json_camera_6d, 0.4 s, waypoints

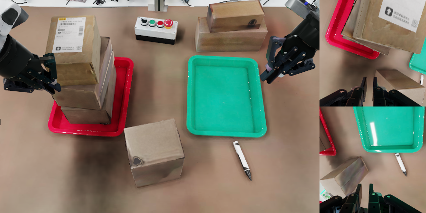R 273 -76 678, -49 64 59, 87 42 27, 15. L -254 -45 644, 32 38 87, 89 -43 -14, 13. Camera 860, 0 -49 -87
{"right": {"position": [0.273, -0.076, 0.678], "rotation": [0.078, -0.640, 0.764, 0.867, 0.422, 0.265], "gripper": 0.015}, "left": {"position": [-0.254, -0.045, 0.644], "rotation": [-0.321, -0.821, 0.473, 0.891, -0.431, -0.143], "gripper": 0.013}}

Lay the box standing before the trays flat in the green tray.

{"right": {"position": [0.241, -0.040, 0.700], "rotation": [0.020, -0.544, 0.839, 0.833, 0.472, 0.287], "gripper": 0.008}, "left": {"position": [-0.226, -0.005, 0.657], "rotation": [-0.321, -0.774, 0.546, 0.835, -0.503, -0.222], "gripper": 0.007}}
